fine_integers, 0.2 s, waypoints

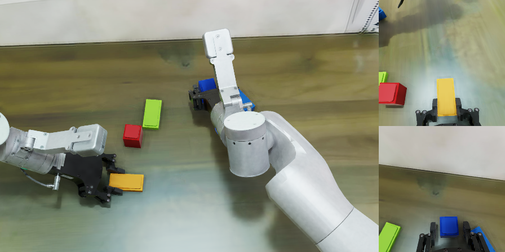R 575 -33 49, 76 12 -63, 16 -99 1, 46. L 411 158 15, -9 -71 -70, -99 13 0, 30. Camera 112 40 843, 44 -3 -90, -7 -100 0
57480,-3269,4853,-27733,-2322,-13138,4619,41063,15773,1512,16224,-18498,6822,3044

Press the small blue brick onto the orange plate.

57992,-3083,4272,-27719,-2366,-13145,4551,41059,15759,1513,16226,-18493,6819,1928
